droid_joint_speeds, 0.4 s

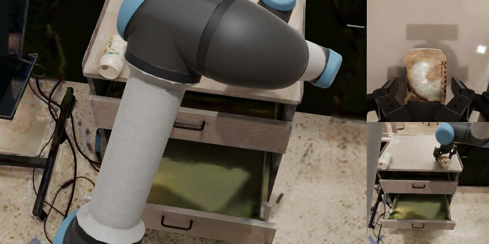R joints -205 -54 97 -143 -82 -39, 683 -139 795, 21 5 -98, 24 -97 0, 84. Camera -247 -56 1764, 59 7 -80, 12 -99 0

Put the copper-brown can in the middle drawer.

[0.00, 0.00, 0.00, 0.00, 0.01, 0.00, 0.77]
